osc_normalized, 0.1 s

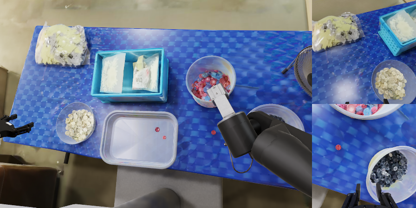R 239 -287 117, 7 -16 -98, 42 -89 17, 31. L 265 430 177, 53 -21 -82, -38 -93 -1, 70. Camera 150 -197 869, 24 22 -94, 6 -97 -22

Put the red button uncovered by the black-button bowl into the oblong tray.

[0.013, 0.088, -0.072, 0.054, 0.023, 0.069, 0.08, 0.000, 0.000, 0.000, 0.000, 0.000, 0.000, -1.00]
